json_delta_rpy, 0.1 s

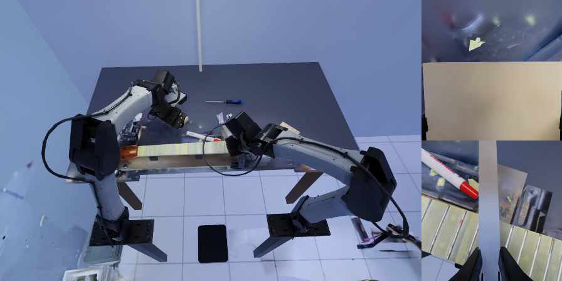R 268 -96 142, 55 18 -82, 34 -94 2, 15. L 399 139 124, 28 -17 -95, -57 -82 -2, 89. Camera -173 10 838, 55 -2 -84, -4 -100 0

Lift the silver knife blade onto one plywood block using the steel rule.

{"right": {"position": {"x": 9.3, "y": -1.1, "z": -0.2}, "rotation": {"roll": 0.0, "pitch": -0.2, "yaw": 0.5}, "grip": 0.10}, "left": {"position": {"x": 2.7, "y": -6.9, "z": -0.3}, "rotation": {"roll": -0.2, "pitch": -0.1, "yaw": -2.0}, "grip": 0.75}}
